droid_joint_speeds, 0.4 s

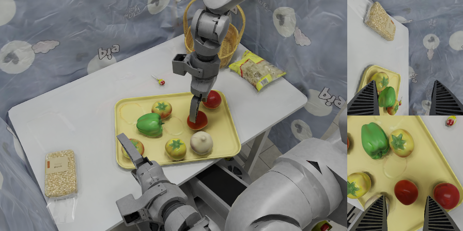R joints 30 -21 -129 -96 163 -48 -42, 432 -51 101, 0 1 -100, 50 -86 0, 88. L joints 154 -17 -12 -163 -97 22 25, 361 248 185, 93 -3 -38, 38 0 93, 119. Camera -46 379 906, 50 -34 -80, -56 -83 0

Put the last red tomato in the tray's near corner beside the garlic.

[-0.05, 0.04, 0.00, 0.05, -0.06, -0.02, 0.04, 0.26, 0.00, 0.00, 0.00, 0.00, 0.00, 0.00, 0.00, 0.01]
